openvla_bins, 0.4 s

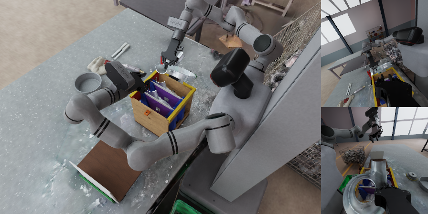R 23 -195 1053, -40 91 11, -85 -41 33, 4. L -58 -110 838, 53 -38 76, 65 75 -9, 25. Camera 1090, 0 -56 -83

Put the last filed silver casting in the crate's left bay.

102 138 101 125 108 135 0 128 128 128 128 128 128 100
